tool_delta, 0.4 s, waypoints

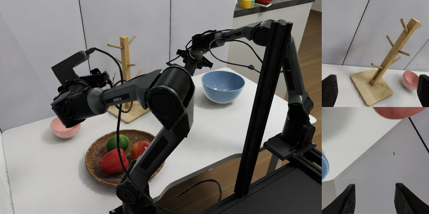R 145 564 1169, 0 71 70, -91 -29 29, 38. L -224 405 736, -8 21 97, 89 -42 17, 78. Camera 733, 0 56 83, 100 0 0

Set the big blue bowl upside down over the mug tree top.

R493458523528472449499 L500500500500500500500
